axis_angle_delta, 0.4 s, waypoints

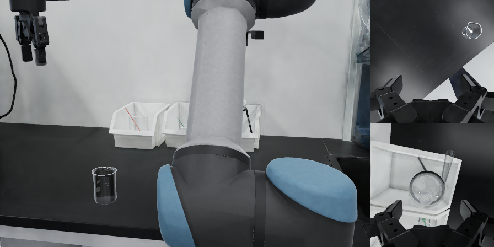R 772 -147 216, -1 0 -100, -99 -15 1, 85. L 340 285 316, 2 0 -100, -67 -74 -1, 85. Camera -535 -212 411, 95 16 -25, 17 -99 0

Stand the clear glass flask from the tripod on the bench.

right position: 1.0 -0.2 -2.1; rotation: 0.28 0.37 -0.89 0.1
left position: 0.0 0.0 0.0
